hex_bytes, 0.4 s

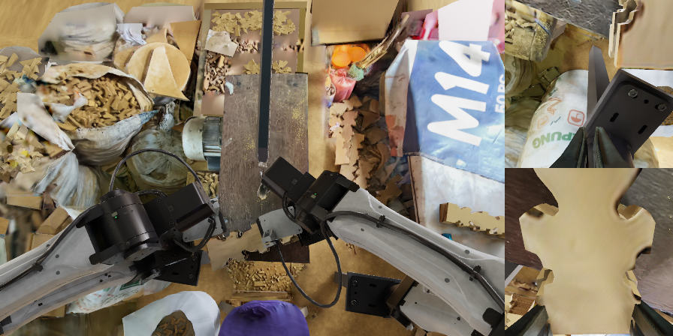R 62 666 67, -4 100 -2, -35 1 94, 52. L -190 619 33, 0 100 1, 33 1 -94, 7. Camera 1123, -7 96 27, 100 7 0

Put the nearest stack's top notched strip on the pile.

80280180580080080022780883B8388018077F2EF5
